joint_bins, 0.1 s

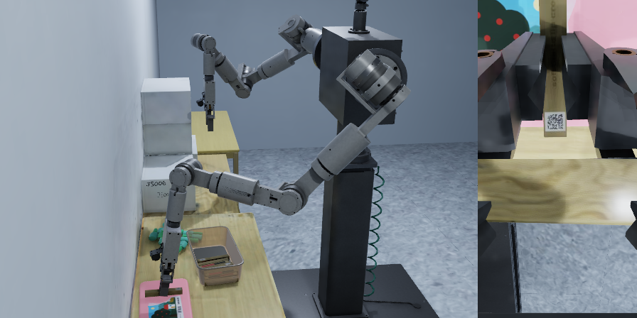R joints 131 -52 -83 -100 51 139 27, 399 -474 290, 1 -1 -100, 3 -100 1, 74. L joints 46 93 -86 -58 -4 90 -28, 581 364 66, 17 1 -99, 7 -100 0, 9. Camera 512 1774 972, -10 -93 -34, -99 10 0

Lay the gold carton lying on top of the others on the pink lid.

128 128 128 128 128 128 128 255 128 129 124 130 131 127 131 18
